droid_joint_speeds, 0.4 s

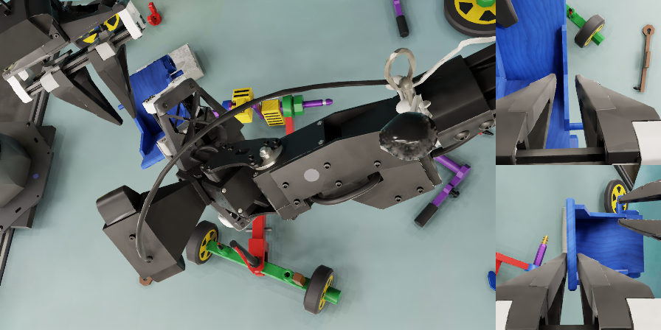R joints 21 2 12 -54 48 4, -47 21 252, 39 71 -58, 54 33 77, 6. L joints 17 -8 13 -36 76 88, -4 96 264, -47 -32 -82, -45 89 -9, 14. Camera -244 -205 707, 34 29 -89, 10 -96 -27

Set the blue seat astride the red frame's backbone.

[0.07, -0.08, 0.01, 0.04, 0.10, -0.01, 1.00, 0.28, -0.29, 0.03, -0.07, -0.20, 0.28, 0.72]
